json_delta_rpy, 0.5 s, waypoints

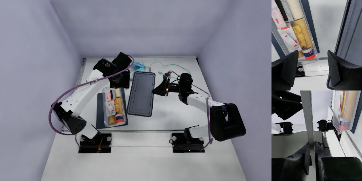R 250 -76 222, 16 98 -9, -1 -9 -100, 9. L 266 123 249, 43 -6 -90, -5 -100 4, 56. Camera -114 37 846, 51 0 -86, 0 -100 0

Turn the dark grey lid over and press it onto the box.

{"right": {"position": {"x": -8.4, "y": -18.1, "z": 27.9}, "rotation": {"roll": -0.1, "pitch": -1.2, "yaw": 0.1}, "grip": 0.00}, "left": {"position": {"x": 12.2, "y": 68.3, "z": -2.9}, "rotation": {"roll": 2.4, "pitch": -12.4, "yaw": 11.0}, "grip": 0.89}}
